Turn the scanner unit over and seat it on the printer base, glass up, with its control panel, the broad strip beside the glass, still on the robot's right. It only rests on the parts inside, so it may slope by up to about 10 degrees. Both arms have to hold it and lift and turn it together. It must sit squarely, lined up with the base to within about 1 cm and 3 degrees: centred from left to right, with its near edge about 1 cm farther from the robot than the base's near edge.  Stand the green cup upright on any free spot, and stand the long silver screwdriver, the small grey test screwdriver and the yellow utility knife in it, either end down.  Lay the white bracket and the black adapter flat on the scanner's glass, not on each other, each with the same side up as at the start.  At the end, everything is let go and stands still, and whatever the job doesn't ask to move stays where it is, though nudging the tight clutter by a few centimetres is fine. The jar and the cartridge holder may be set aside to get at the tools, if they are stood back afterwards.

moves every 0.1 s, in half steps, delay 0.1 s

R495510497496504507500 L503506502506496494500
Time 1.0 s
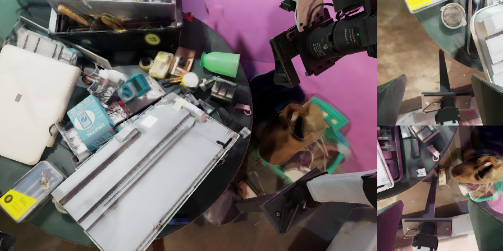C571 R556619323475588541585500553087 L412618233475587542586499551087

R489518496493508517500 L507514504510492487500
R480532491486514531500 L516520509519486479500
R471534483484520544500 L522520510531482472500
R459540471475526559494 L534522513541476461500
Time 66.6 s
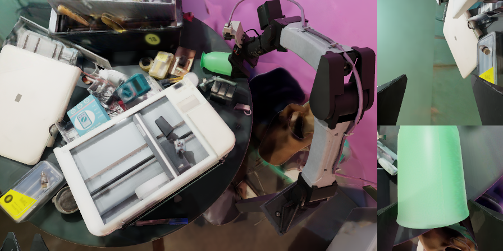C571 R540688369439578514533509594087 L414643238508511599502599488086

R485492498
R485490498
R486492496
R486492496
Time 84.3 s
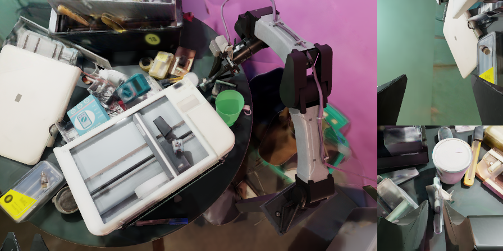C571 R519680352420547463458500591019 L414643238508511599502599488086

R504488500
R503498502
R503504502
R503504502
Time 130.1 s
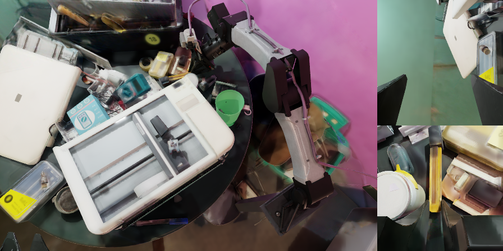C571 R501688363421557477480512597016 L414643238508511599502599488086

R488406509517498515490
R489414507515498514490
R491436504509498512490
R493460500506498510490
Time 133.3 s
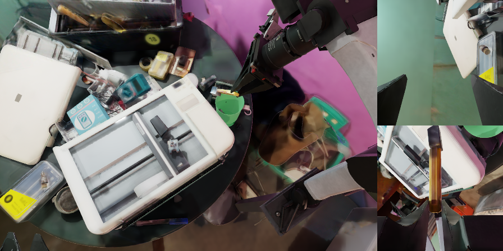C571 R527626312451587499577543454016 L414643238508511599502599488086

R509528512469564475490
R508530514474554478490
R508526514483538481490
R509522512489524484490
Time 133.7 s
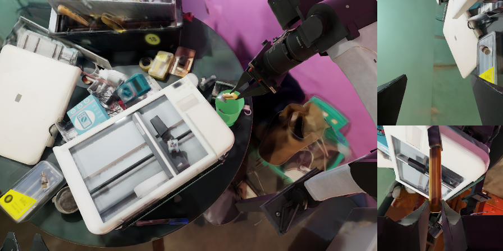C571 R527627313455589499567533433016 L414643238508511599502599488086

R510520511495514485490
R510520511496510486490
R508520510496508486490
R508520510496506486490
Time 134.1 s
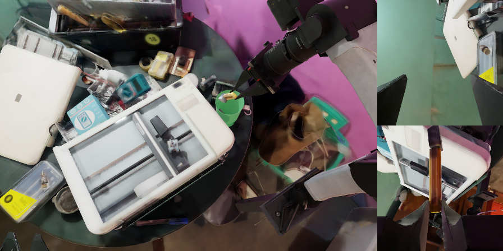C571 R527628313457590499565531431016 L414643238508511599502599488086

R507516509497506489490
R504514509500504493490
R500512507
R499510506
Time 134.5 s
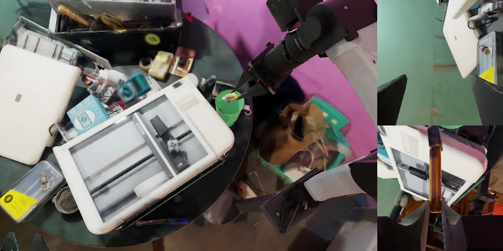C571 R528629313460592501564529429016 L414643238508511599502599488086

R498508503
R498504503
hold
hold
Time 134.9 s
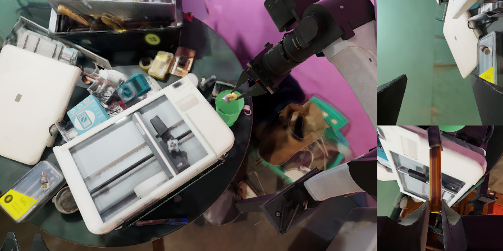C571 R528630314461592500565527429016 L414643238508511599502599488086

hold
R506518510496500500490
R511536520489502498490
R514558527483500497490
R515568530480498498490
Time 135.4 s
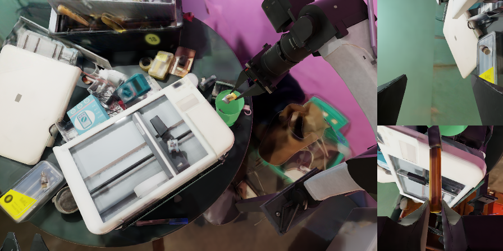C571 R530636317464593495564521426016 L414643238508511599502599488086

R511568525479496500490
R508568521478494501490
R507566520478494501490
R507566523478494501490
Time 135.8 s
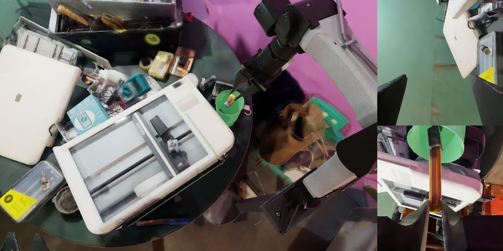C571 R531647321467593485565511425016 L414643238508511599502599488086

R507556520480494502490
R506548517484496504490
R504538514488496505490
R504532514488496505490
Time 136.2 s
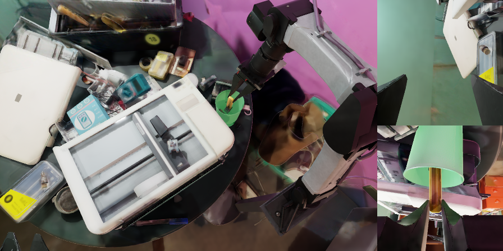C571 R532657324469592475567502426016 L414643238508511599502599488086

R502520508491498504490
R501508505494498506490
R500494504500500507490
R500490504502500508490
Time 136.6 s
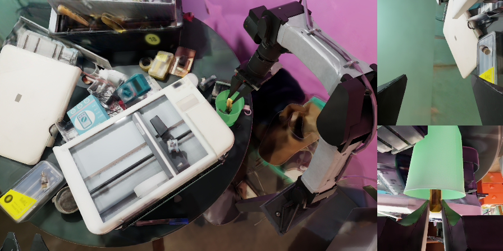C571 R532661324471591471568499426016 L414643238508511599502599488086

R500490504500500507490
R501490503500500507490
R501492503500500507490
R499492502
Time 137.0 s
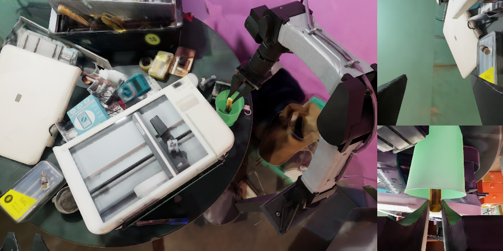C571 R532660325469590471567500426016 L414643238508511599502599488086

R499494502
R500496500
hold
hold
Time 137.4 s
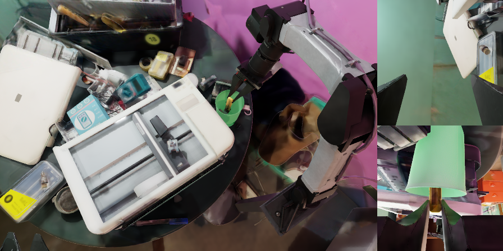C571 R532660325467590471568501426016 L414643238508511599502599488086

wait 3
R500498500501500498518
R500498500501500498518
R499498502501500498515
hold
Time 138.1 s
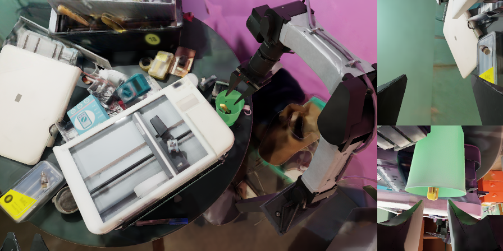C571 R532660325467590471568501426032 L414643238508511599502599488086

hold
hold
hold
R502480504
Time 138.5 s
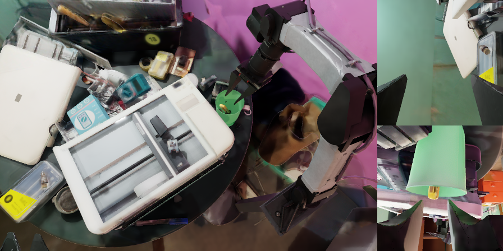C571 R532659325467590472568502426032 L414643238508511599502599488086

R507462504
R508448507514502504500
R508446510525502508500
R511434504538500511500
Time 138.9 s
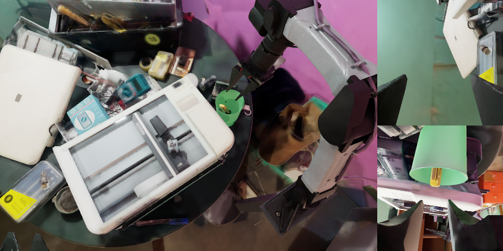C571 R532653326465591476567506426032 L414643238508511599502599488086

R512424500546498513500
R509430468555484509500
R508446440558472504500
R499470395556452500500
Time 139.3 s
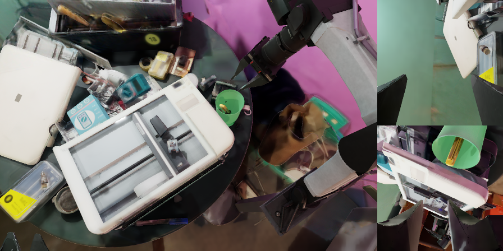C571 R533638325457590505568536436032 L414643238508511599502599488086

R485488364553438496500
R481516347544428496500
R480532349540424495500
R480552356537420496500
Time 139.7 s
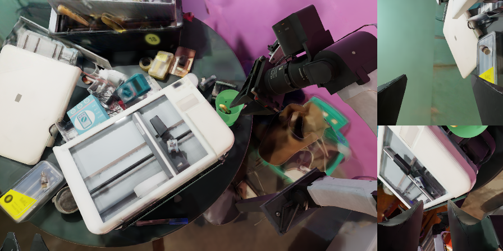C571 R527634300449585514582553477032 L414643238508511599502599488086

R480562361538416499500
R482572369538416502500
R484576377540416503500
R481584389542418504500
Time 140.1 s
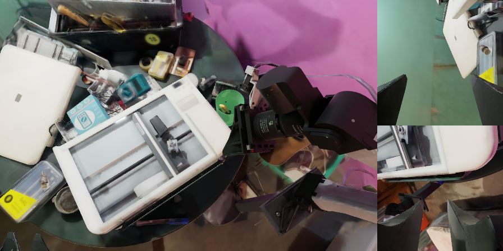C571 R521640276439579506577557529032 L414643238508511599502599488086

R479590397544420505500
R477600405548424509500
R477606412551426511500
R476610423555434513500
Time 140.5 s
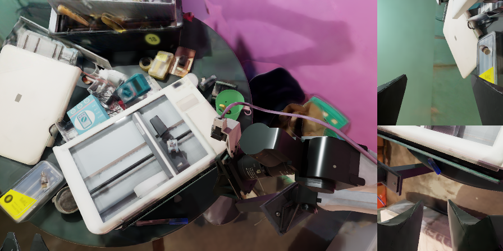C571 R513653255427568493541552575032 L414643238508511599502599488086

R472612433559438514500
R473612447561448515500
R473616459562456513500
R477612472561468510500
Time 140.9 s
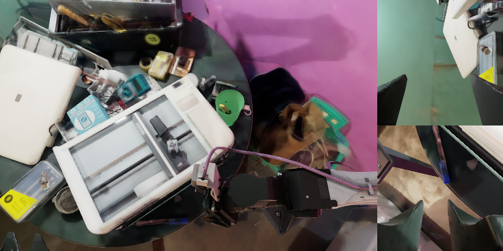C571 R505663244420558487510535593032 L414643238508511599502599488086

R480608483561474510500
R486592496553484508500
R494582506548490505500
R505562512533496499500
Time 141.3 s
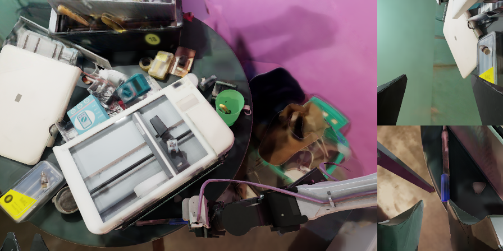C571 R498674239414551489494512599032 L414643238508511599502599488086

R512548514523498493500
R518536513514500492500
R516530509511500493500
R517530507509502493500
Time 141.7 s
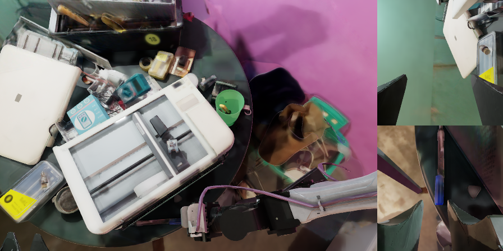C571 R498676240414551492493504600032 L414643238508511599502599488086

R516530505507502492500
R514526504504502493500
R508514502
R503506502
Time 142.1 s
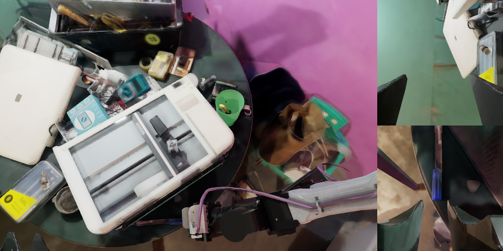C571 R500679241416554494494502600032 L414643238508511599502599488086

R502504501
R503504499
hold
hold
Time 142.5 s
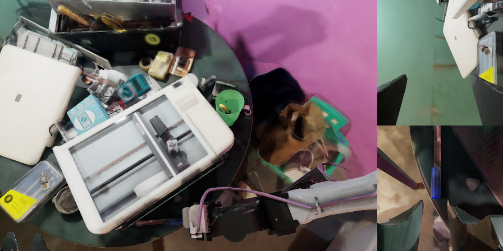C571 R500680241416554494494501600032 L414643238508511599502599488086

hold
R481510496500500496500
R461520491502502489500
R446520489500504488500
R433504488499506495500
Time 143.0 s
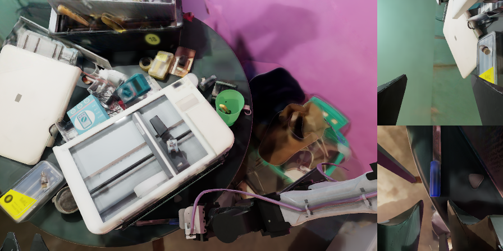C571 R498686240421561496494500600032 L414643238508511599502599488086

R440500492498506496500
R448506497498506496500
R462506498498506496500
R469506501498506496500
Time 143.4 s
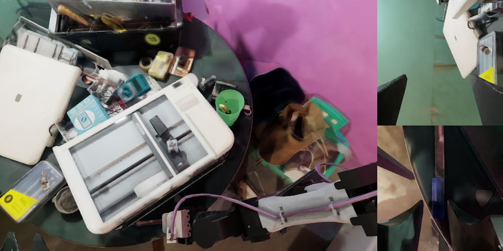C571 R492690239424565497495499600032 L414643238508511599502599488086

R477498500498506499500
R484498504
R487498506
R489498507
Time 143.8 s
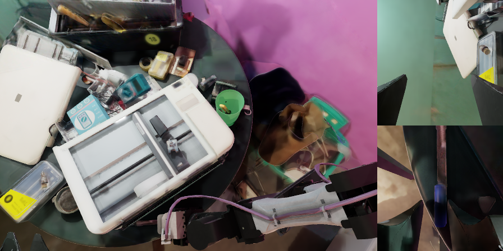C571 R490690238424565497495499600032 L414643238508511599502599488086

R489498507
R489498507
R491498507
R494498506
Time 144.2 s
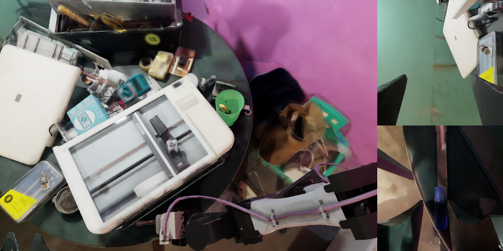C571 R490690238425566497496500600032 L414643238508511599502599488086

R497498505
R497498505
R499500506
R499500506
R499500506
R500500504
R500500504
R500500504
R500500504
R500500504
R500500504
R498500511
R500500516
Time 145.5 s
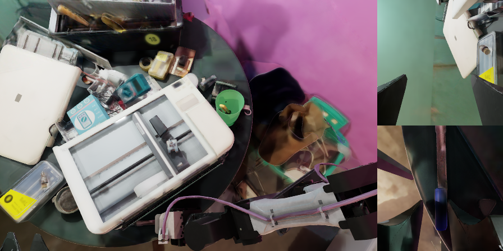C571 R489690239424565499498500600033 L414643238508511599502599488086

R501504510
R504506489497492501500
R505504480496488500500
R509504477497488498500
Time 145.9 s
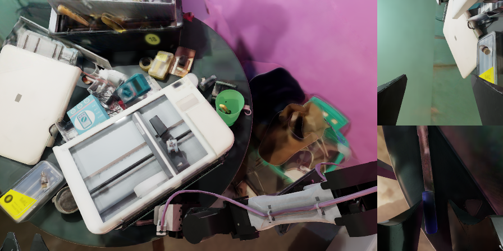C571 R488690243424565503502498600033 L414643238508511599502599488086

R509504477497488498500
R510504476497488498500
R510504476497488498468
R509504477497490498468
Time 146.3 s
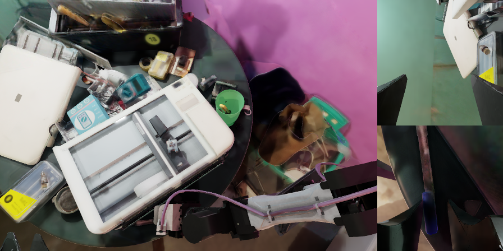C571 R488690243424565503502498600017 L414643238508511599502599488086

R507504483497492498485
R508504486497494498485
R507504488497494498485
R507504488497496498490
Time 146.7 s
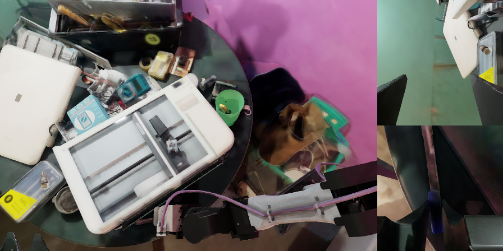C571 R488690243424565502500497600017 L414643238508511599502599488086

R507504488497496498490
R507504488
R507504492
R506504494
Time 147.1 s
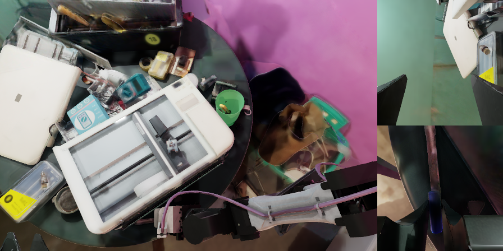C571 R488690242424565500499498600016 L414643238508511599502599488086

R505504496
R504504498
R504504498
R504504498
R504504498
R504504498
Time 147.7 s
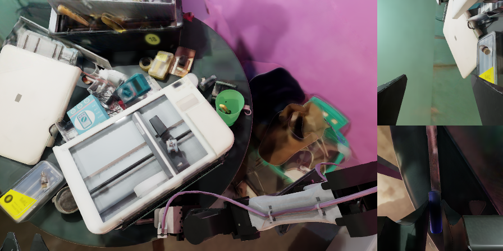C571 R488690242424565500499499600016 L414643238508511599502599488086

R503504499
R503504499
R503504499
R503504499
R503504499
R512484495497498505490
R518466492497496510490
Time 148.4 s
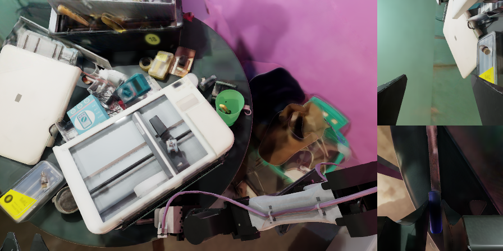C571 R489690241424565499498500600016 L414643238508511599502599488086

R531436490494494522490
R532406493494496534490
R526368499492498549490
R514340504490502561490
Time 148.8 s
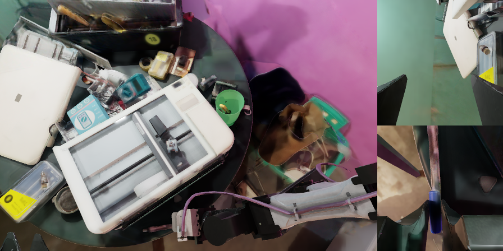C571 R501681237418556488490506599016 L414643238508511599502599488086

R510320515487506569490
R510314522486508571490
R505318531486508564490
R505326535487506555490
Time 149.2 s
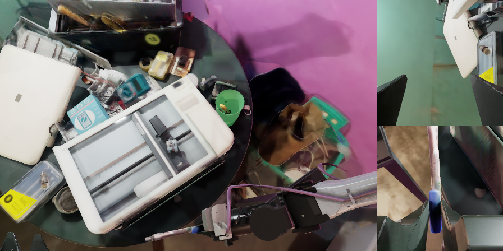C571 R505659236406530482485511598016 L414643238508511599502599488086

R502346545484498535490
R496348554481494524490
R494330561470496520490
R501316561461498519490
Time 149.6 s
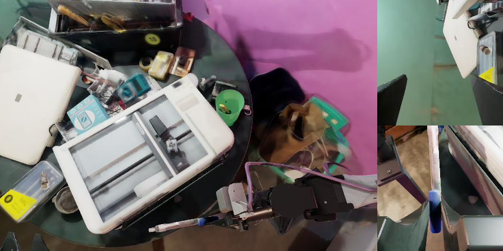C571 R508645246406527479486525596016 L414643238508511599502599488086

R509324575450514515490
R515336585442526508490
R516356595439542501490
R518366601438554499490
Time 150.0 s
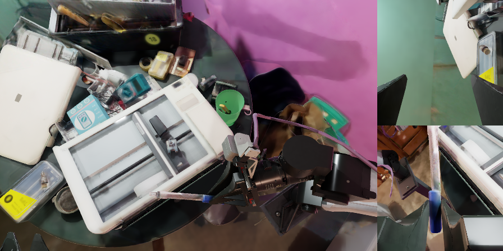C571 R512630260406529485505557582016 L414643238508511599502599488086

R518386603439562497490
R519394611444570497490
R522402613448574497490
R526408615451576497490
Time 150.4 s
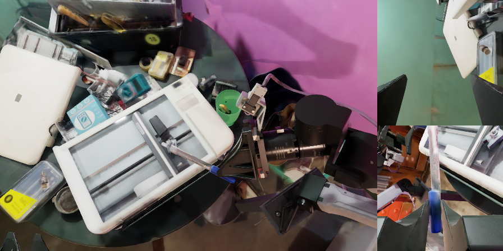C571 R515624272408540501534578553016 L414643238508511599502599488086

R531416618454580496490
R534424620456582495490
R536434621457584494490
R539438620458582492490
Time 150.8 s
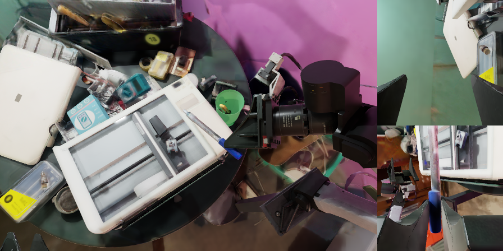C571 R521621287420557516558582497016 L414643238508511599502599488086

R540446618458580489490
R541454617456578488490
R538462613455574490490
R536470609455572490490
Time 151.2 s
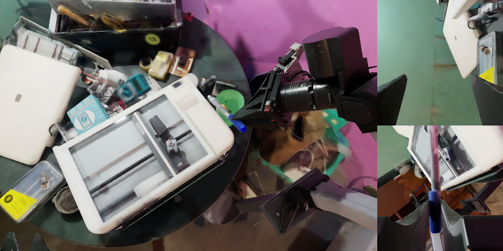C571 R526621300434573515557562446016 L414643238508511599502599488086

R531480602452566491490
R527488592450560490490
R522492578457552491490
R516492563463544492490
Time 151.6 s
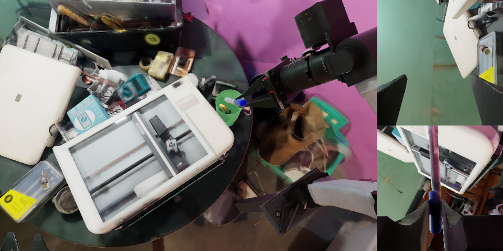C571 R530625309444583500541528413016 L414643238508511599502599488086

R516486549477534496490
R513484545488528497490
R512478539503518499490
R511474537512512500490
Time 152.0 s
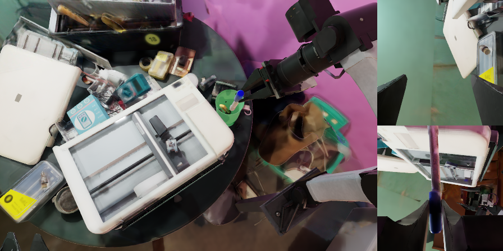C571 R530627310446584491531510406016 L414643238508511599502599488086

R513472533518508501490
R513472533521506500490
R512474530522504499490
R512474530522504499490
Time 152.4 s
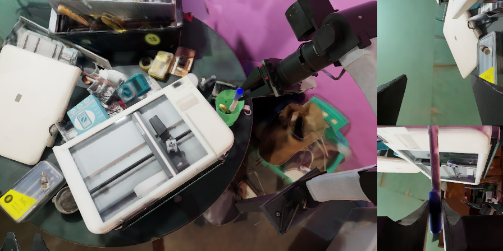C571 R530626311445583492529511405016 L414643238508511599502599488086

R511482525517502498490
R510492518514502496490
R507496511511500497490
R506498506506498497490
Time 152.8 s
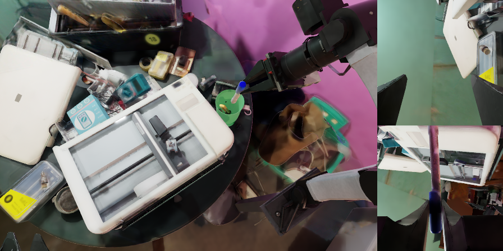C571 R531624314445584498527515405016 L414643238508511599502599488086

R503498502
hold
hold
hold
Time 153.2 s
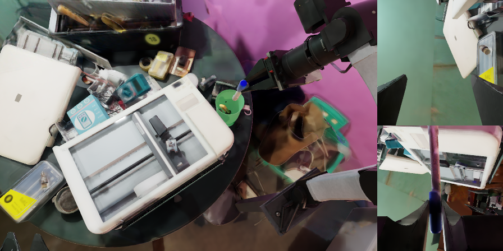C571 R532624315446584499528518406016 L414643238508511599502599488086

hold
R496520502494506499490
R491540507489512496490
R494568506485512494490
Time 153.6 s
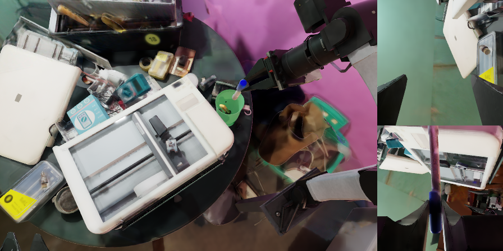C571 R531625316446584501527519406016 L414643238508511599502599488086

R500584500480510491490
R502590492482504492490
R503590490483502493490
R506592490483500493490
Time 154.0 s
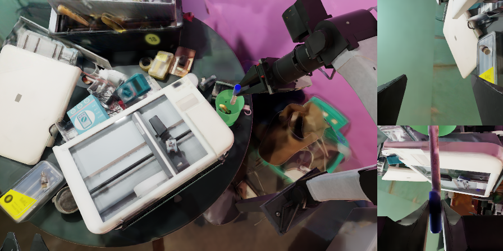C571 R531638318449586497525512404016 L414643238508511599502599488086

R508590491486498492490
R507582492486496492490
R506578490486496492490
R506572490487496495490
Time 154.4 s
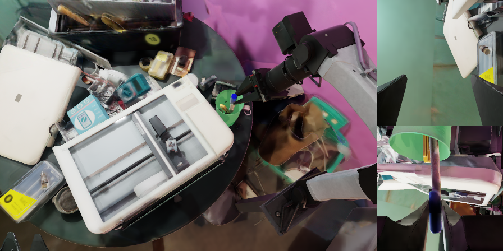C571 R532649318451587493527508404016 L414643238508511599502599488086

R506566490487498495490
R506550490489498496490
R506534490490500497490
R505524491493500496490
